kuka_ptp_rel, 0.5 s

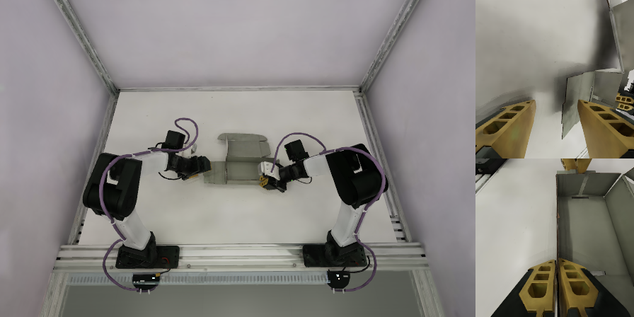R joints 19 107 43 -5 -48 -63, 263 -81 18, -3 78 -62, 100 3 -1, 1. L joints -14 99 47 -16 27 -26, 312 148 28, 20 -51 -83, 6 -84 53, 59. Camera -157 11 955, 49 0 -87, -1 -100 0

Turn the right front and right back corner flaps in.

R: PTP_REL {A1 0.12, A2 0.01, A3 -0.16, A4 0.33, A5 0.15, A6 0.08}
R: GRIP(0.0)
L: PTP_REL {A1 0.10, A2 0.33, A3 0.33, A4 -0.22, A5 0.12, A6 0.13}
L: GRIP(59.8)
